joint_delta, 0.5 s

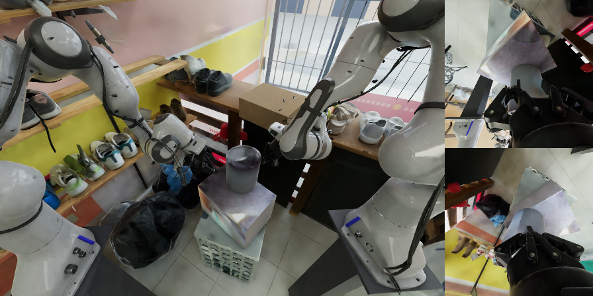R joints -11 39 36 -156 5 206 -83, 359 -212 -44, 18 40 -90, -98 -1 -19, 0. L joints -7 50 -32 -132 21 194 41, 356 13 -53, 1 -54 -84, 100 2 0, 61. Camera -235 0 624, 73 -3 -69, -6 -100 -2

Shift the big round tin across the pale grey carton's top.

R513492510508505489512501 L500500500500500500500501
